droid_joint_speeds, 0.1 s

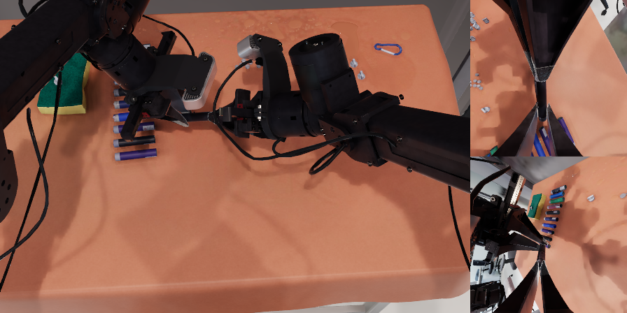R joints 29 105 58 9 -34 34, 365 -3 109, 28 79 -55, 30 -62 -73, 3. L joints -22 131 111 -66 31 86, 389 52 80, -19 -49 -85, -94 34 1, 12. Camera -31 -9 850, 42 -2 -91, -4 -100 0

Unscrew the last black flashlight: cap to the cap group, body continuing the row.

[0.00, -0.02, 0.00, -0.01, 0.02, -2.05, 1.00, 0.01, 0.01, -0.01, 0.01, 0.00, 0.01, 1.00]
